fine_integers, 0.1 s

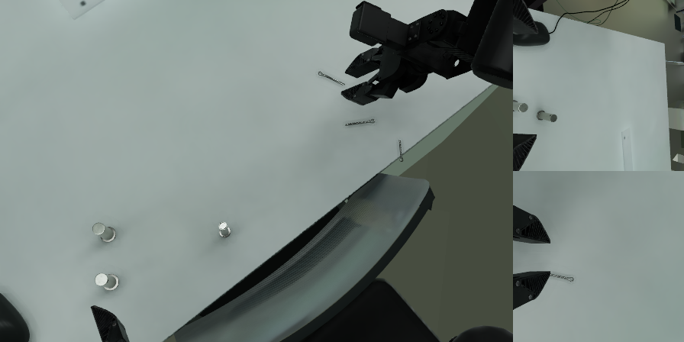R 442 -332 73, 35 29 -89, 64 -77 1, 35. L 379 241 230, 81 -8 -58, -12 -99 -3, 108. Camera 223 40 1002, 20 -15 -97, -61 -79 0
44181,-33225,7316,-27349,-9954,-6656,3526,37853,24109,23024,27584,-1792,14272,10800

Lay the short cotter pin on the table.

41397,-33496,7040,-26607,-11313,-6486,3566,37853,24108,23025,27584,-1793,14272,10800
